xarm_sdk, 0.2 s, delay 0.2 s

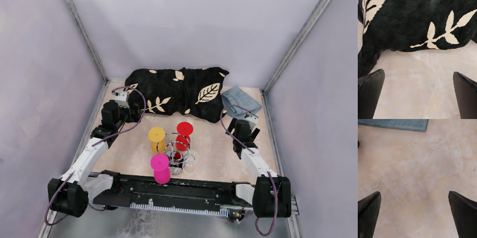R 324 -338 113, 76 -34 -55, -43 -90 -4, 89. L 341 245 235, 92 -17 -35, -15 -99 8, 89. Camera -179 -30 1000, 54 3 -84, 8 -100 1
right.set_servo_cartesian([324.1, -338.5, 112.9, -175.9, -56.3, -29.0])
right.set_gripper_position(850)
left.set_servo_cartesian([341.1, 244.7, 235.0, 167.8, -69.1, 2.9])
left.set_gripper_position(845)

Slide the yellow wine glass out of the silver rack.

left.set_servo_cartesian([274.8, 195.7, 296.3, 175.3, -63.4, -8.9])
